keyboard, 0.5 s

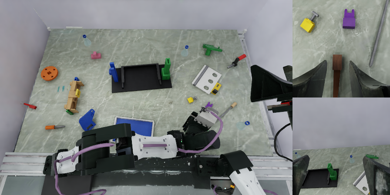R 274 291 188, -11 -21 97, 96 22 15, 90. L 222 683 183, 47 44 76, 85 0 -53, 37. Camera 720, 0 92 39, 100 0 0

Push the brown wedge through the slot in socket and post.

L> a1 f1 x1
